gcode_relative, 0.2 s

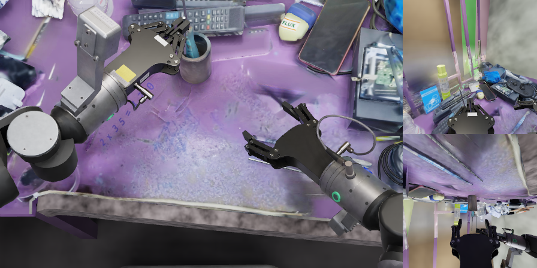R 393 -104 134, 69 52 -50, -60 80 0, 69. L 517 29 209, 74 -65 -18, -66 -75 0, 3. Camera 151 9 851, 30 -1 -95, -1 -100 1

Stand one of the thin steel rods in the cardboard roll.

T1 G91 G1 X0.0 Y0.0 Z0.0 A0.0 B0.0 C0.0 S70.4
T2 G91 G1 X6.9 Y-6.3 Z-2.6 A0.1 B0.1 C0.7 S0.0
